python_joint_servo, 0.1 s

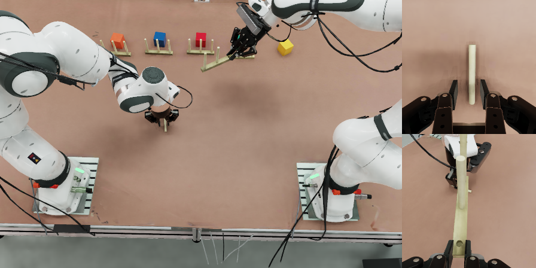R joints -42 33 77 -120 16 130 -98, 428 -119 243, -34 61 -72, 87 49 0, 17. L joints -35 14 -20 -147 13 160 -72, 240 150 21, -1 0 -100, 10 -99 0, 35. Camera -315 0 1169, 40 -1 -91, 2 -100 2
right.servo_j([-0.729, 0.574, 1.338, -2.093, 0.271, 2.275, -1.707])
right.gripper.move(0.017)
left.servo_j([-0.607, 0.250, -0.342, -2.569, 0.218, 2.795, -1.251])
left.gripper.move(0.035)

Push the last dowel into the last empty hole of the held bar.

right.gripper.move(0.000)
left.servo_j([-0.623, 0.278, -0.324, -2.549, 0.247, 2.797, -1.271])
